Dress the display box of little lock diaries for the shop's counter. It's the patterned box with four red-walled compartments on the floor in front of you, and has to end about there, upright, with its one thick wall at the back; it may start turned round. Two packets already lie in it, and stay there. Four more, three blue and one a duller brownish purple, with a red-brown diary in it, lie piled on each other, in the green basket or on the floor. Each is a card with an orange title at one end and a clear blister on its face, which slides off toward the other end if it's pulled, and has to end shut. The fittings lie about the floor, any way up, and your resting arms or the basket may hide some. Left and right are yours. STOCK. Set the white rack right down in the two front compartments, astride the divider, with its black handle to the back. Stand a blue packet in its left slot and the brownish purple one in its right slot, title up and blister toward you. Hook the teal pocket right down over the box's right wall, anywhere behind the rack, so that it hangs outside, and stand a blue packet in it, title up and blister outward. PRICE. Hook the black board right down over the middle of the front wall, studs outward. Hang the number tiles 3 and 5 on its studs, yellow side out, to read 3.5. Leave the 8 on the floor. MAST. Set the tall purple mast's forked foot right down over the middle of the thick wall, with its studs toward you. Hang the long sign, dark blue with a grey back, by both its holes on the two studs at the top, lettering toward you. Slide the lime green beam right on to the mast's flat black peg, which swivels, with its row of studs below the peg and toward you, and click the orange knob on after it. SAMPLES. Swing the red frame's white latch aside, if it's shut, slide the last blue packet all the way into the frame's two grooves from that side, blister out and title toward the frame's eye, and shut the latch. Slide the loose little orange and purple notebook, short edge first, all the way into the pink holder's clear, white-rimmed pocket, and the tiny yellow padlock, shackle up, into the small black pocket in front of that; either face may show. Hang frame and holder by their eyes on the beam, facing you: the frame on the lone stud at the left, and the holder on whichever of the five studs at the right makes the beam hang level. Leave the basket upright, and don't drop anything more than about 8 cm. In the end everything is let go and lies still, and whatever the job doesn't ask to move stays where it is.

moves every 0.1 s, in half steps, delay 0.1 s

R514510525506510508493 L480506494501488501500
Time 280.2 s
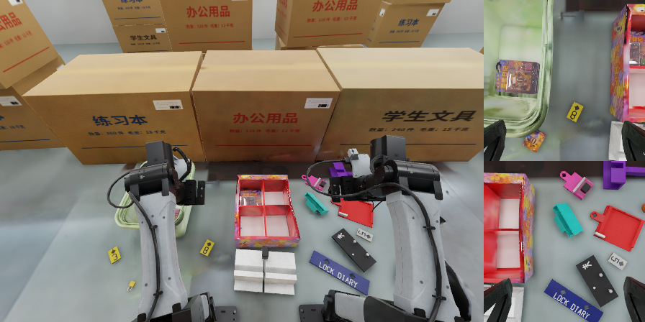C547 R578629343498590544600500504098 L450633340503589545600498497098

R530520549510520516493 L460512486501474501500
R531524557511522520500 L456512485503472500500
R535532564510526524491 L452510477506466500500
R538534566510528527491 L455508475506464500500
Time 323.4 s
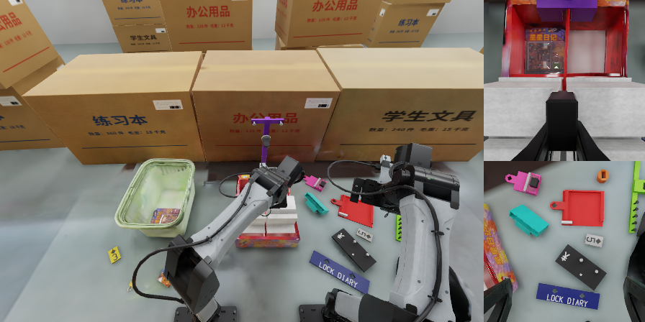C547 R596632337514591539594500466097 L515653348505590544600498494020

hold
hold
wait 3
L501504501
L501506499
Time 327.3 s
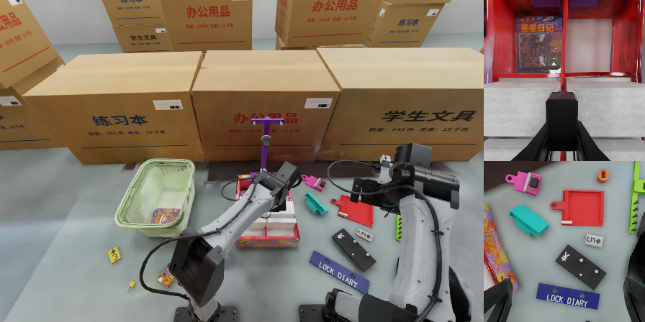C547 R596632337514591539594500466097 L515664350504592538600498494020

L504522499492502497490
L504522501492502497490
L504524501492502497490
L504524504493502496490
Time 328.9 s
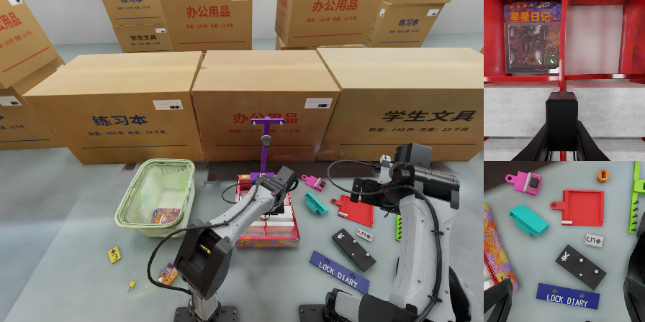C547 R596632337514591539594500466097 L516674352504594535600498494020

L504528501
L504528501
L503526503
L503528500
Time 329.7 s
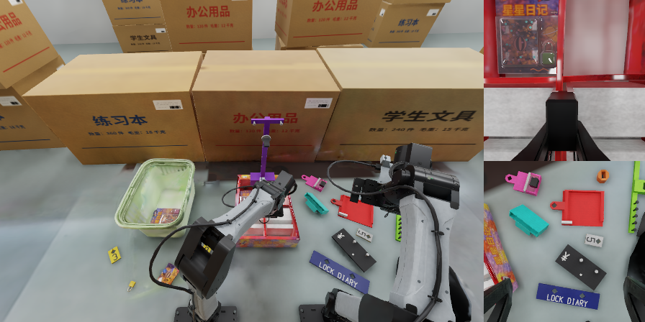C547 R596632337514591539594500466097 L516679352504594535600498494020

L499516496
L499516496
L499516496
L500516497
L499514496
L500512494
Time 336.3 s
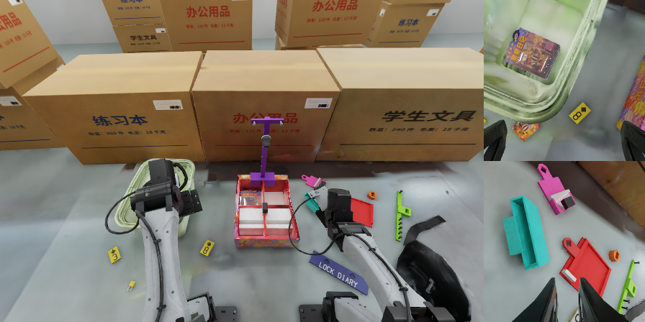C547 R580673356531566569574438526021 L440643332487589543594498533097

R490508524508486477500 L476486493
R493500524510490479500 L489494497
R492498523510490482500 L499500501500506494500
R490506518507490482500 L499502501500504494500
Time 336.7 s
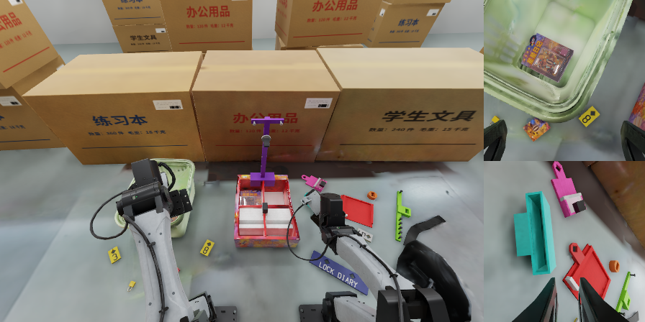C547 R577678358532562571565431532021 L436640330485589543594499535097

R492508514506492483500 L499502504500502494500
R494504514506494486500 L499500504500502494500
R494502514507494487500 L499500504500502494500
R496500513507494487500 L497500503500502494500
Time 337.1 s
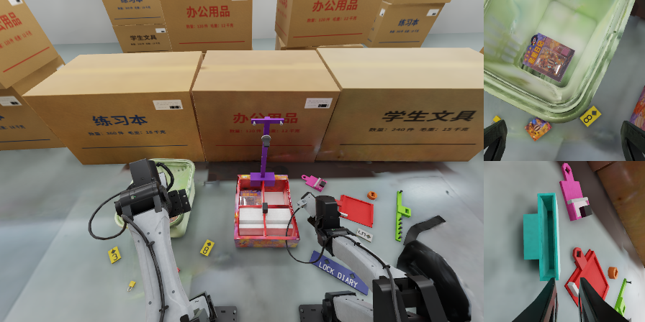C547 R576681359533561572559427535021 L435640330485589543594499535097

R494500511506494489500 L499500501500502494500
R497496511507496493500 L500500503500502494500
R499492510507500496500 L501500504503502494500
R500490508506500497500 L501500504503502494500
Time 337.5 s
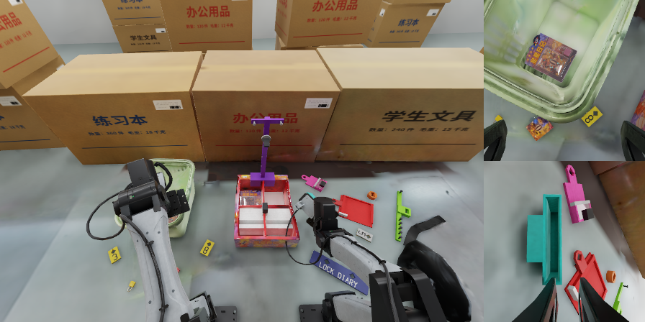C547 R575682360533560573556425536021 L434640330484589543593499536097

R500492508506500497500 L501502504501504493500
R500492506 L503502506500504494500
R500492506 L503502506501504496500
R501494504 L506502506501504496500
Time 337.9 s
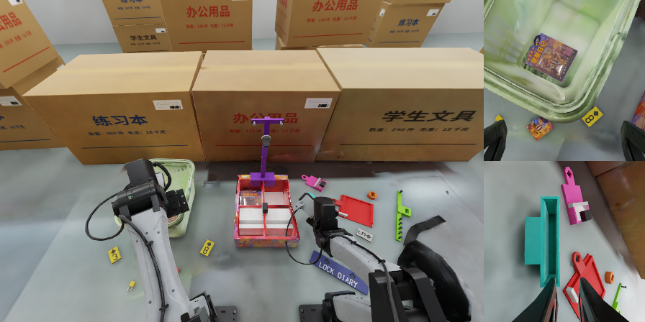C547 R575682360533558574555424535021 L434640330485589543593499536097

R500496503 L504500504
L501502504
hold
hold
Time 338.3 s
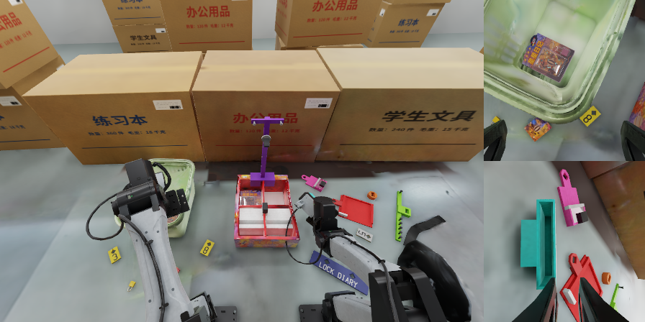C547 R575681361534557575555423534021 L435640330487589543594497534097

R504520513501500501493
R509534525503500503493
R511536528
R513524530
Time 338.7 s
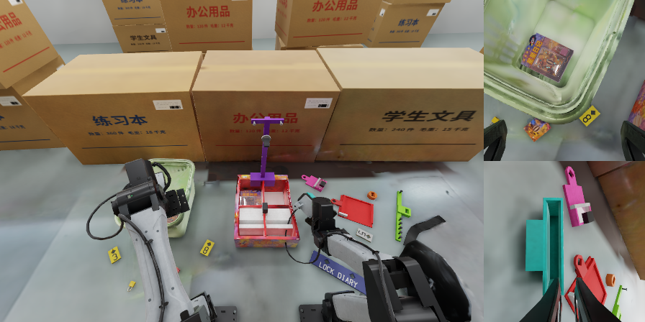C547 R575687362534559573554424536015 L435641330487589544594497534097

R511506531508500503500
R510504530506500503500
R507502524
R507496524506498503500
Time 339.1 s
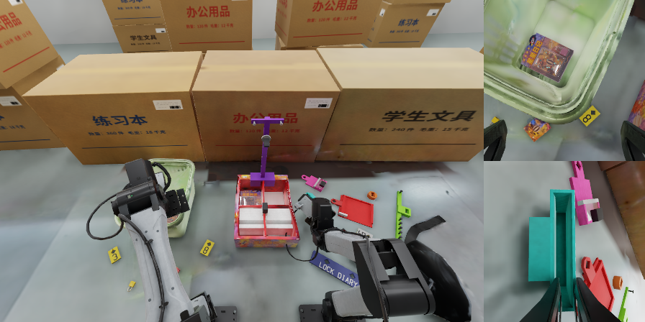C547 R577691364535559573554424536015 L435641330487589544594497534097

R506492528506498503500
R507492530506498503500
R509494531506500503500
R509492531506500503500
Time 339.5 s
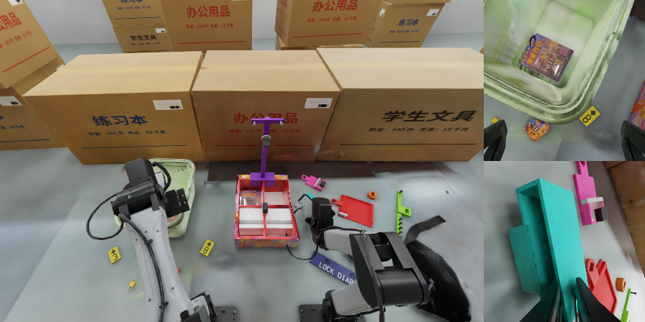C547 R578693366535559572554424536015 L435640330487589544594497534097

R504490527507500504500
R503488520504498504500
R501488516504498504500
R503488514
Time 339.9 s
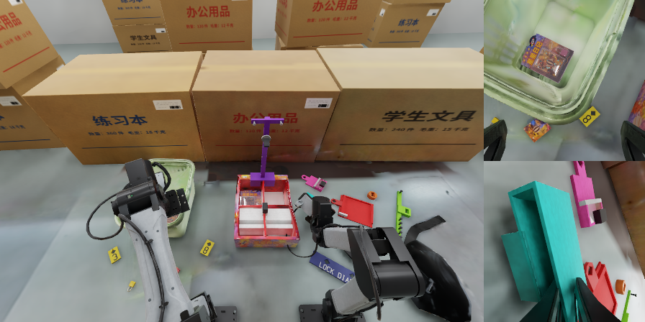C547 R578693367535559573554424535015 L435640331487589544594497534097

R503488514
R503488514
R501490513
R500494508
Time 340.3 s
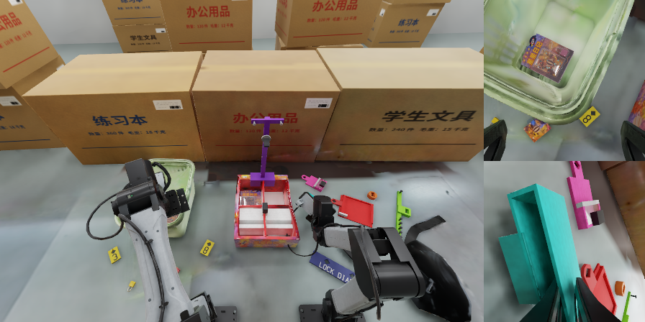C547 R579692369534558574555424534015 L435640331487589544594497534097

hold
hold
hold
hold
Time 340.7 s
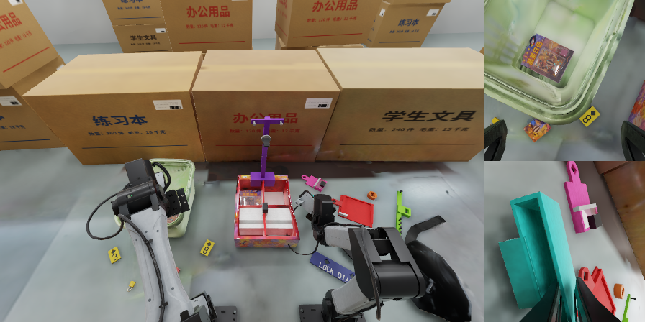C547 R579691369533558574555424534015 L435640331487589544594497534097

R496500476493502499500
R489498455489502497500
R490496456490502499500
R487482453494502497500
R489480452496504499500
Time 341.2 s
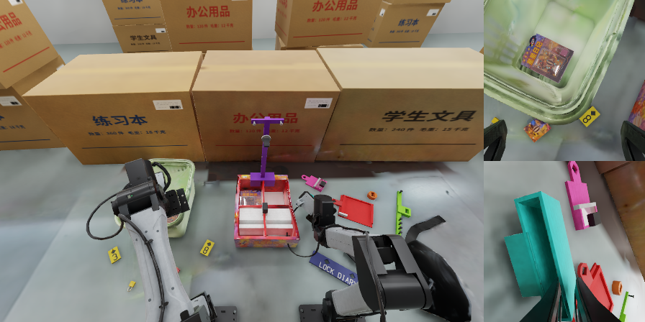C547 R578689367533559574555424536015 L435640331487589544594497534097

R486472455497502500500
R487464462500502500500
R491476469
R494488475497504500500
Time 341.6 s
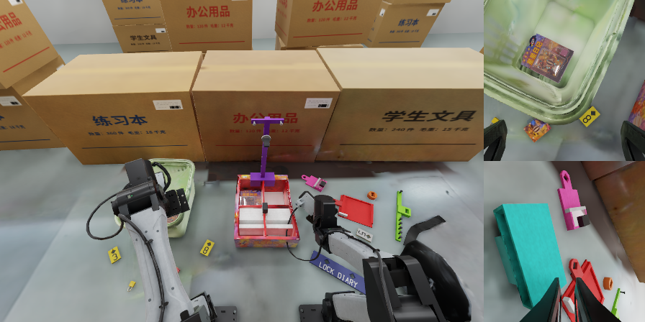C547 R575682363532557576554423534015 L435640331487589544594497534097

R497498480
R499498484
R497496489
R499494490
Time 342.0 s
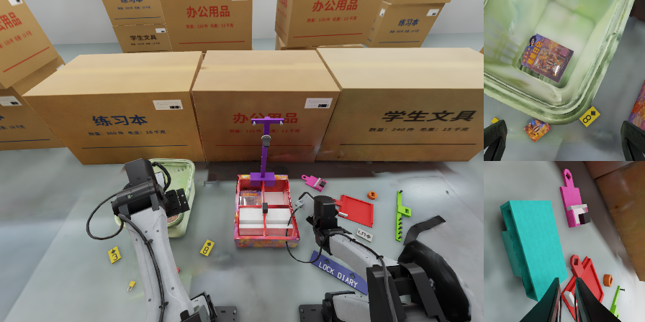C547 R575682361533558574554424536015 L435640331487589544594497534097

R499494493
R499492493
R500494494
R500498494
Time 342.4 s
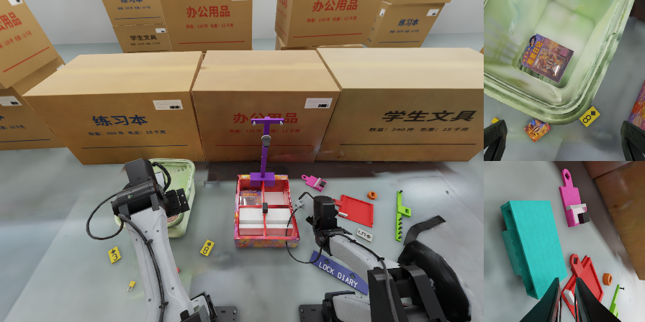C547 R575681361533558575555424535015 L435640331487589544594497534097

R501502496
R500504497
R500504497
R499504499
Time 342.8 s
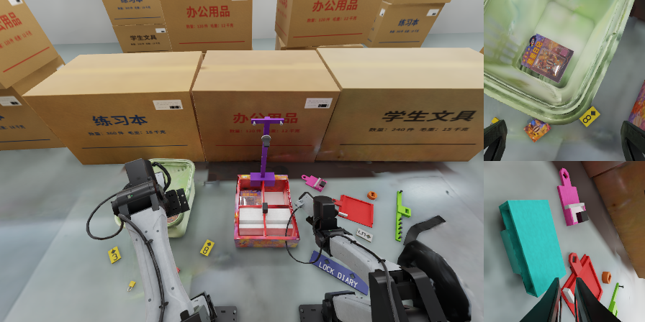C547 R575681361534558574555424534015 L435640331487589544594497534097

hold
hold
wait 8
R503520494486494500522
R506542489469490500522
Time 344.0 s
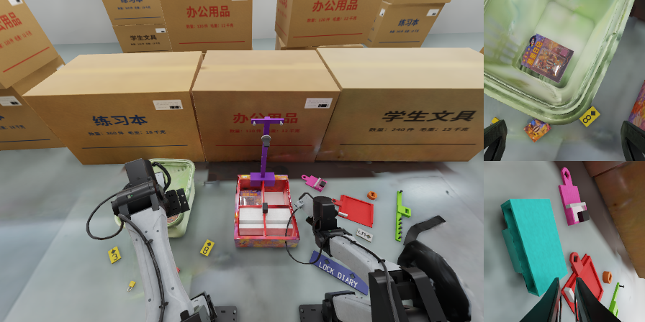C547 R575681360534558574555424535024 L435640331487589544594497534097

R510552490459488499534
R513550496456486496523
R513532510465486496528
R511524520472486494517
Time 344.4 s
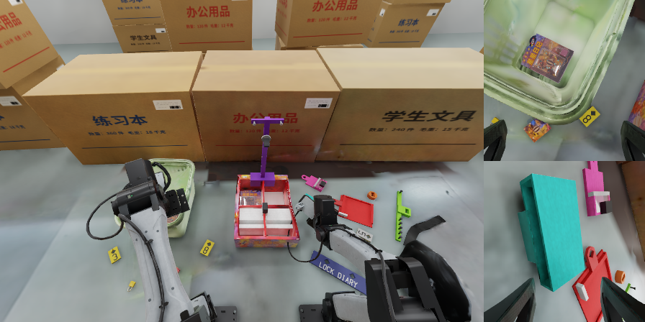C547 R577689360532570563552431550066 L435640331487589544594497534097

R511524523480488497509
R510524518484492499500
R510524513489494500500
R506512514494494500500
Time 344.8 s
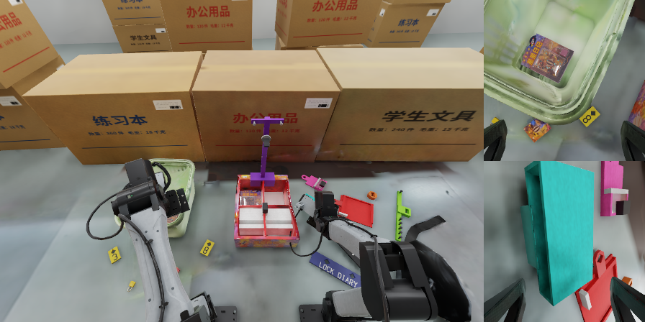C547 R578693362532575558549435558074 L435640331487589544594497534097

R506508517
R506504520
R509506523
R509508523500498500500
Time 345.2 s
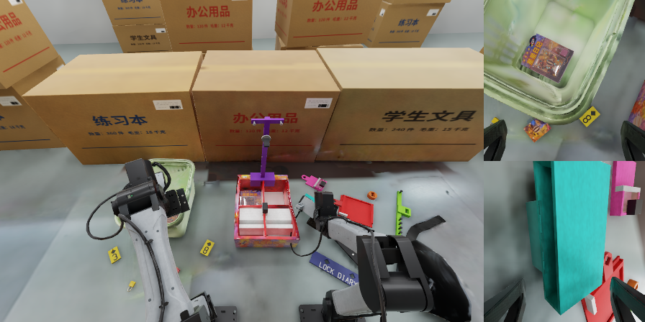C547 R579696362532576556549436559074 L435640331487589544594497534097

R507506524
R506502520
R504502513
R506502508
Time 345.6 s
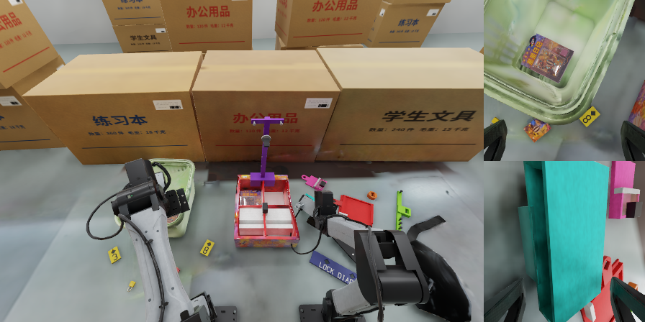C547 R579696364532576557549435559074 L435640331487589544594497534097

R506502508
R506502508
R503502506
hold
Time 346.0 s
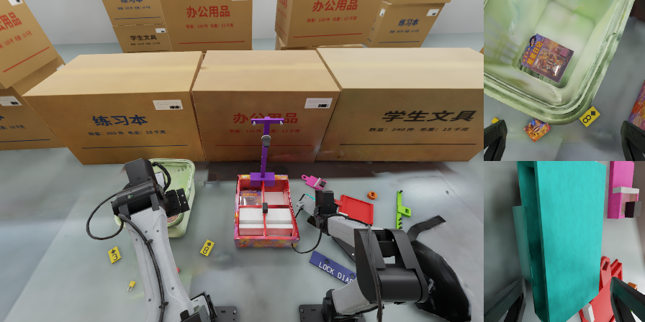C547 R580696365532576557549435559074 L435640331487589544594497534097

hold
hold
hold
hold
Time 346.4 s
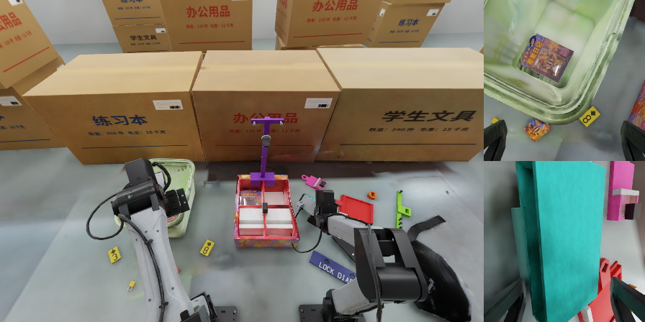C547 R580696365531576557548435559074 L435640331487589544594497534097

hold
R499510487493500501468 L531502494500514492500
R499520476484500501468 L562504491500528486500
R500518475486500500483 L565504489500528486500
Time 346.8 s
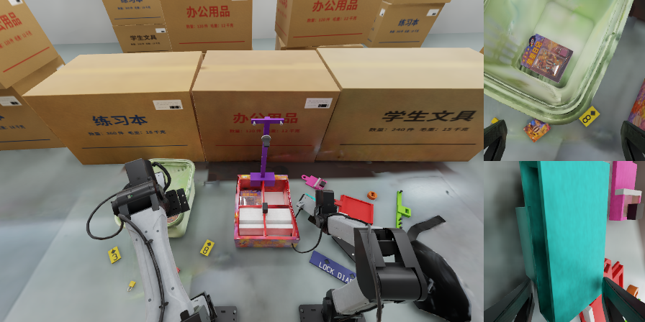C547 R580696365531576556548436560044 L436640331489589545595495532097

R491490480489498503500 L583504487500536480491
R487462484493496507500 L596510486497544475491
R486460486494496506500 L579514489494536477495
R482436487501486507500 L586514490493540476495
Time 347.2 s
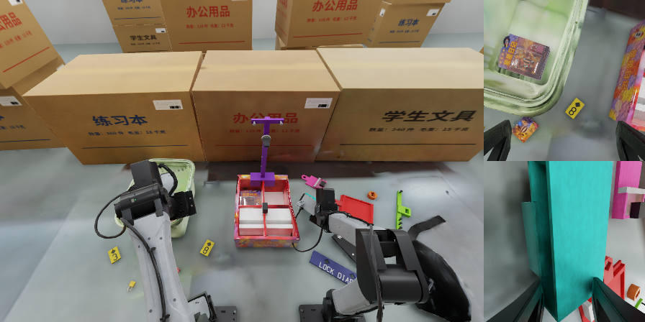C547 R579694364529579554549439563043 L447639331504588547598488515088

R480422486506478506500 L592510490494544475495
R483436489507480504500 L579510491494536477500
R479430482510472501500 L583506493494540475495
R470432470510462501500 L589504496496544473495
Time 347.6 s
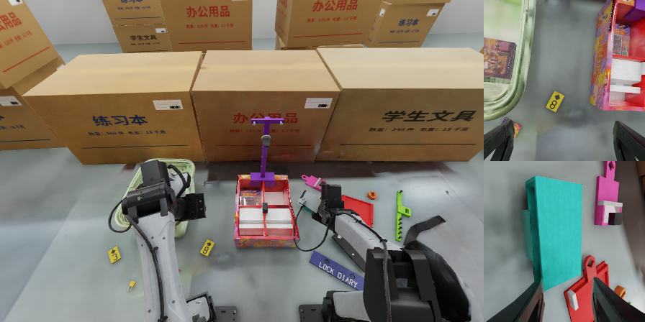C547 R577684363522578559545438565043 L457640331519588544598480499082

R475446472507468501500 L576504497494536477500
R466444466508464500500 L579500500496538476495
R456452459507458499500 L583496501496542476495
R463464463504466499500 L569496501496536479500
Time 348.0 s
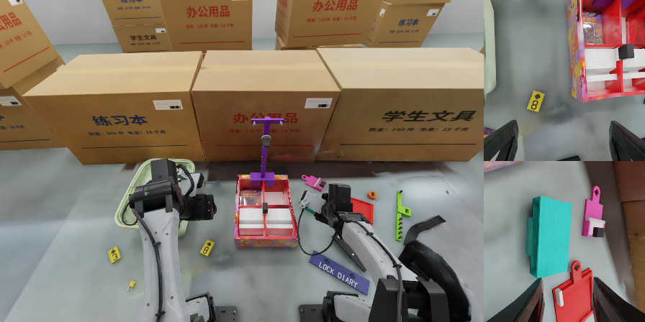C547 R573675358510575566533435569043 L467641332534586539594471482075

R458458460507464499500 L572496501496538479495
R449462455506460500500 L576496500496540476495
R456470459506466500500 L569494498496534479500
R448462456508462500500 L576494500494538477500
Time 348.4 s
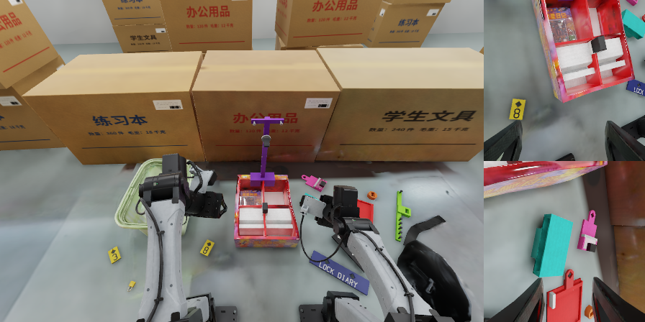C547 R567667353499571570521431570043 L477641334547583531587464467070

R441462452507458499500 L582494500494540475500
R448472459504464499500 L572494498494534477500
R442462456507462499500 L575496498493536476500
R436454456511458497500 L581494498491540475500
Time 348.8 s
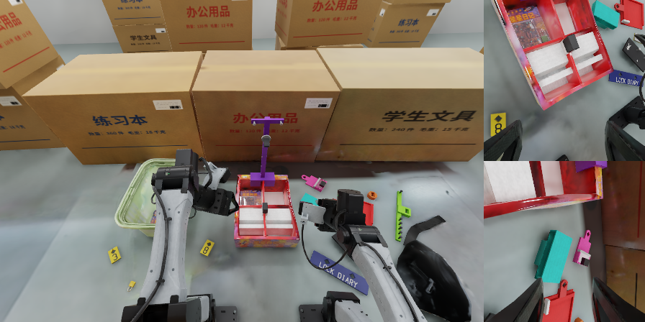C547 R561663347488569571509430570043 L486641336557580522578457455070

R448456465511466497500 L569492498494536477500
R443450463513462499500 L576496497491538475500
R439452459511460497500 L582496497491540475500
R448462465508466497500 L572494496493534476500
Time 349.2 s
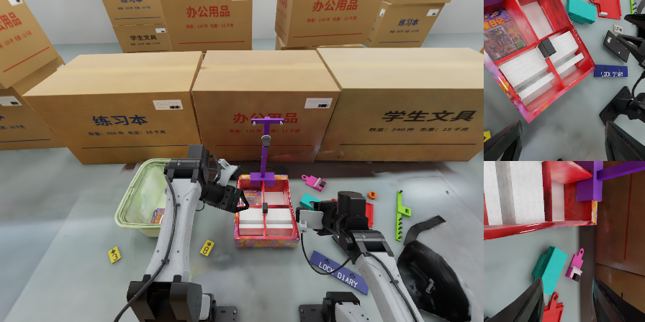C547 R553656342476566571496426567043 L497641338566575509565450442070

R448460462508466497500 L578498496491536475500
R449464460508466497500 L582500497491540475500
R453468465508470497500 L595502498490544473500
R466474472507478499500 L592508498490542476500
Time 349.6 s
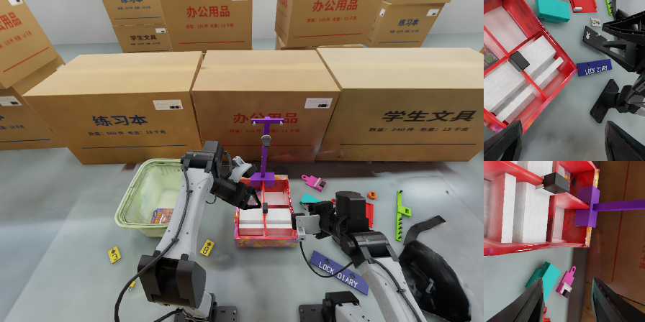C547 R546652337466564569484424563043 L509642341572569496549445432070

R479482479506486500500 L574508494491536477500
R486486486503490500500 L562502491493530479500
R489486489504492501500 L552500490494524480500
R489486492506494500500 L547500487491522483500
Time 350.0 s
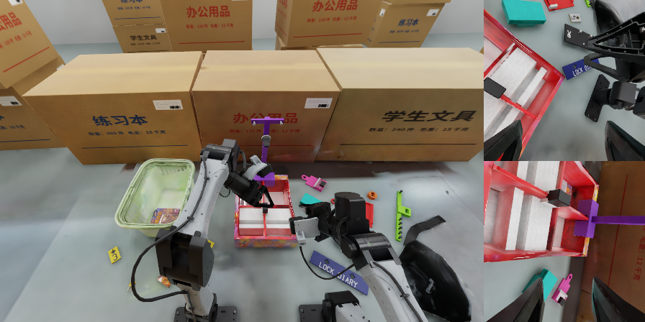C547 R544651335463564567481424562043 L518644342575565484535442426070

R490488493506494500500 L540502486490518484500
R490488493504496501500 L537500489491516486500
R493488493504496501500 L533500487490514487500
R494488494 L533500487490514487500
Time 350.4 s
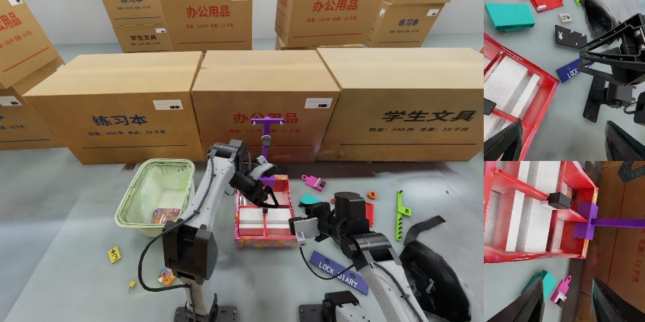C547 R543650335462564567480424561043 L522645343575562479528441424070

R496490496 L533500487490514487500
R497494497 L530502484489512489500
L524500484487510490500
L518498484489508492500
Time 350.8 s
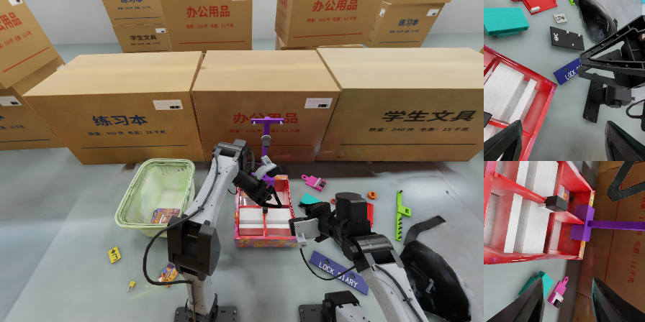C547 R543649334461563568480423560043 L525646343576561476523441423070

L516496484489506492500
L516496484487504493500
L514498483487504493500
L514498483487504493500
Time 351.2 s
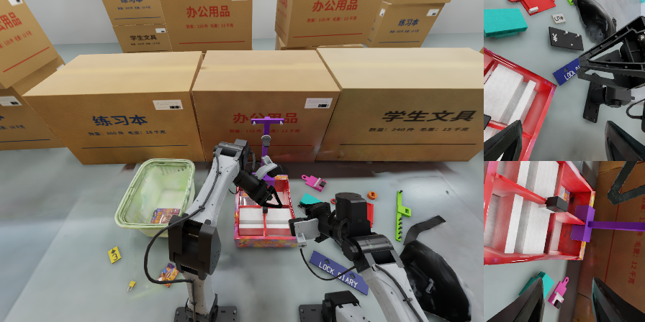C547 R543649334461563568480423560043 L525646343576560476522440423070

L513498487489504494500
L508500492493502496500
L504500496
hold
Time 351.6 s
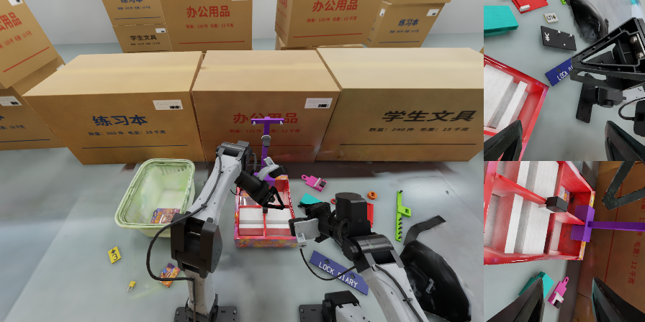C547 R543649334461563568480423560043 L527646341577557472520436425070

hold
hold
hold
R513514513492510503507 L467500496500488508500
R527528524482520504507 L438502492503476517500
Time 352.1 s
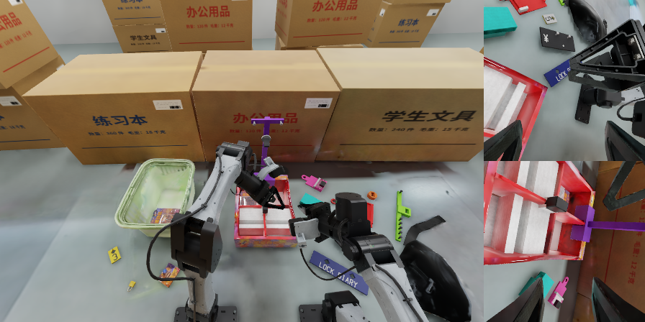C547 R543649334461563568480423560046 L527646341577557471520436426070

R528530525479522507500 L432498492504474518500
R538538532472528509508 L415492497511466525508
R541542532470530510508 L409494500513462530508
R535534527476526510505 L422506502509468528505
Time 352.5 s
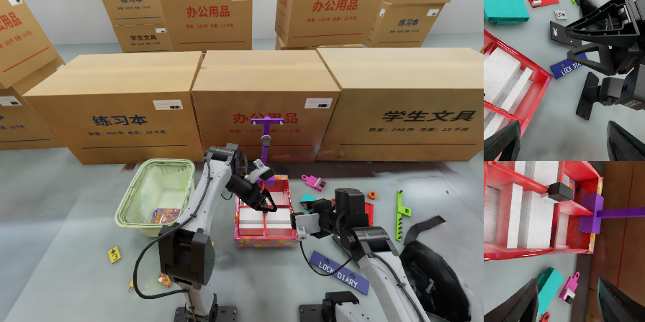C547 R548654339467570563489431571057 L516645338576562482534438429077

R535536527475528511509 L417508504507464530506
R538536530472530511509 L409510506507460533506
R531532525476526510505 L422510504506464528500
R535540527472528511509 L417504504507460530505
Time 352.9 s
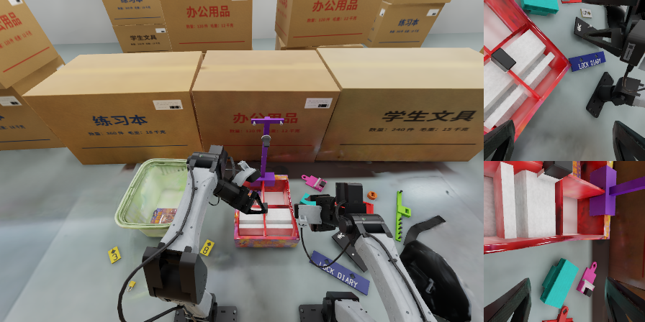C547 R553659345471576558501440580065 L504645337571571496552444435083

R541544527467532513509 L412504503507458530505
R551552537463538514511 L397506504504450533508
R552558535459538516507 L390502506506446534505
R551558531459538516500 L391500504506446534508
